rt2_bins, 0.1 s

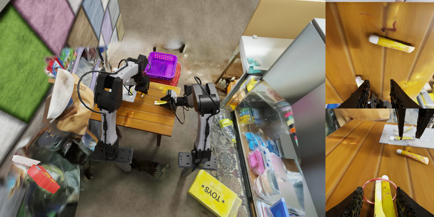R 337 -10 18, 1 97 -25, 100 -1 0, 41. L 387 91 56, 1 -23 -97, 99 -12 4, 27. Camera -189 -34 949, 46 1 -89, 8 -100 2

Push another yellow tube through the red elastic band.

0 128 128 128 128 128 128 163 132 138 128 129 128 120 181
